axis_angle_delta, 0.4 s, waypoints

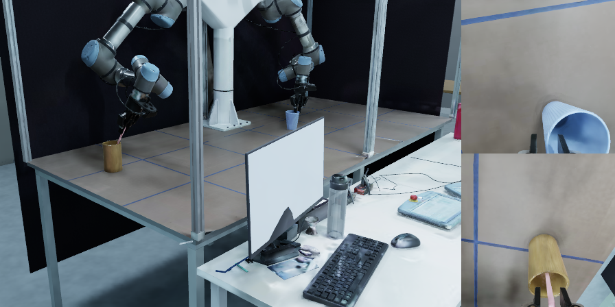R 280 -960 195, -45 -18 -87, 24 -97 8, 27. L 395 232 110, -3 -12 -99, -22 -97 13, 28. Camera 2000 -2177 726, -64 71 -30, 75 67 0

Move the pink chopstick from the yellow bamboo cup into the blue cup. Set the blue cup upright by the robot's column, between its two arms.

right position: -0.7 -0.3 -1.2; rotation: 0.21 0.15 -0.97 0.5; gripper: 0.0
left position: 0.0 -0.2 -1.4; rotation: 0.82 0.57 -0.01 0.4; gripper: 0.0
